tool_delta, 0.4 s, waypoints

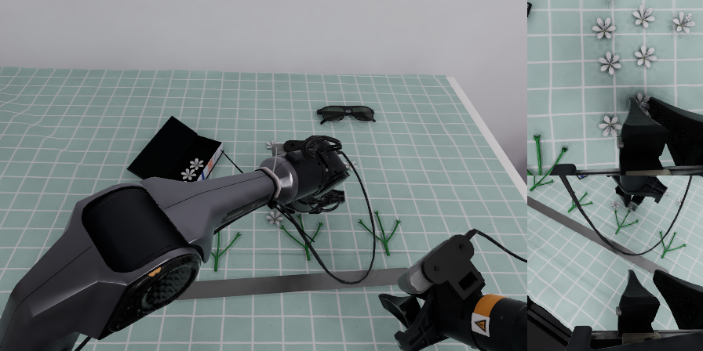R 209 457 154, -34 79 51, 82 0 57, 35. L 86 530 352, 0 94 35, 100 0 0, 21. Camera 542, 3 78 63, 100 -4 0

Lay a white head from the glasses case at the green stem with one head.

R500500500500500500501 L511501479497503500514
